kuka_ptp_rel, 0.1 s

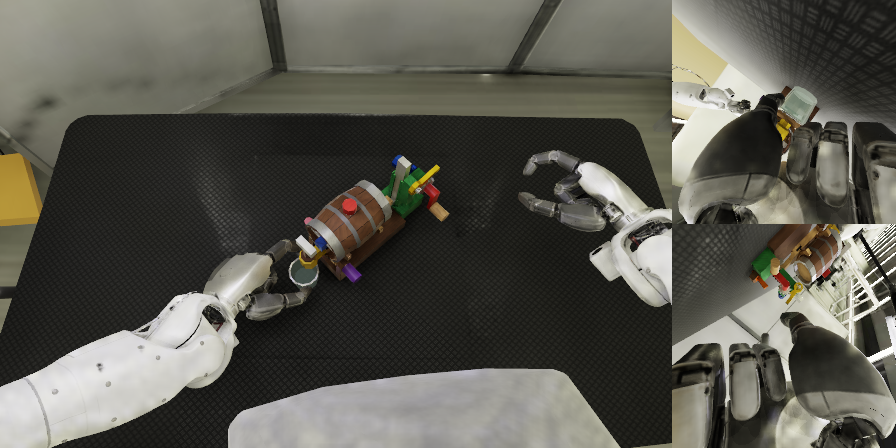R joints 56 -63 17 80 -61 -8 13, 547 -247 146, 29 82 -49, -95 31 -2, 35, tips -42 -75 200, -38 -115 199, -18 -77 99, 1 -78 93, 19 -85 82. L joints 56 -55 -6 95 -79 -30 -7, 431 114 34, 17 -71 -68, 98 22 2, 45, tips -51 72 198, -51 129 200, -21 74 101, -1 77 95, 18 83 84. Camera 176 52 786, 42 0 -91, 1 -100 0

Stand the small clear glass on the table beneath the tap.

R: GRIP(37.0)
L: PTP_REL {A1 0.09, A2 0.34, A3 0.06, A4 -0.24, A5 0.02, A6 0.10, A7 -0.13}
L: GRIP(0.0)
